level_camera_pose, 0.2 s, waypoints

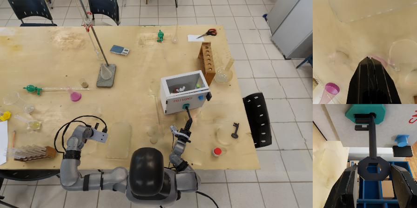R 185 894 329, 43 -1 90, -2 -100 0, 40. L -337 872 254, 2 97 26, -32 25 -91, 0. Camera 1024, -1 90 44, 100 1 0
R546724332543499590498400500040 L416718314502597526468525409000

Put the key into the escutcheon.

R546724334543500590499400500028
